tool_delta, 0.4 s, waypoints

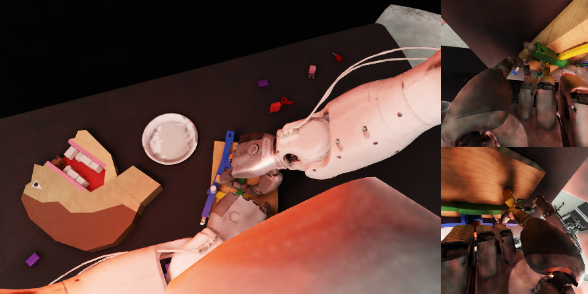R 42 739 193, -14 97 -22, 85 0 -53, 0, tips -43 -90 188, -43 -95 190, -28 -77 96, -8 -81 89, 9 -88 81. L 81 745 125, 30 93 20, 25 -28 93, 10, tips -49 83 191, -47 101 191, -29 79 95, -10 81 92, 9 87 82. Camera 801, 0 93 37, 100 0 0

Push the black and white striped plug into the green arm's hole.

R500500500500500500500m500500500 L500498503500500500490t500500500
